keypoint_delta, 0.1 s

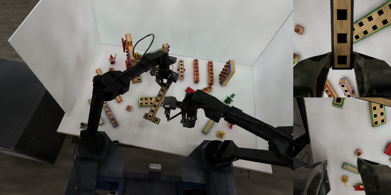R 184 735 326, 1 99 14, 21 -14 97, 55. L 111 811 540, 17 98 -14, -84 21 49, 31. Camera 996, 1 87 50, 100 -1 0

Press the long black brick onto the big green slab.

R510498506490500503503497509 L491520505522492469471505503
